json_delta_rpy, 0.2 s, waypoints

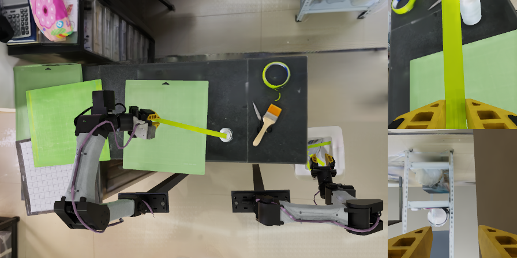R 122 -512 -289, 84 -2 -55, 2 100 0, 41. L 320 99 157, 1 -73 -69, -94 22 -25, 16. Camera 289 -211 1055, -1 20 -98, -6 -98 -20

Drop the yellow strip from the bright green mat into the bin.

{"right": {"position": {"x": 5.4, "y": -1.1, "z": 45.6}, "rotation": {"roll": -10.5, "pitch": -1.1, "yaw": 9.0}, "grip": 0.44}, "left": {"rotation": {"roll": 0.1, "pitch": 0.0, "yaw": 0.0}, "grip": 0.13}}
